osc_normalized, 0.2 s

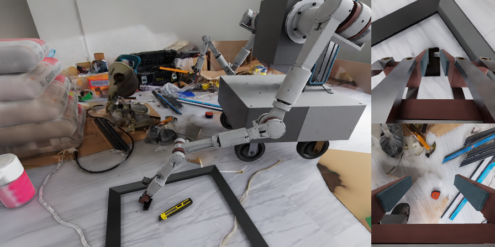R 392 -403 321, 26 1 -97, 2 -100 0, 78. L 704 421 31, 51 -15 -85, -29 -96 0, 23. Camera 551 992 733, -6 -87 -49, -100 6 0

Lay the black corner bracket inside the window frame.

[0.000, 0.000, 0.000, 0.000, 0.000, 0.000, -1.00, 0.001, 0.004, -0.027, 0.010, -0.005, 0.000, 0.05]
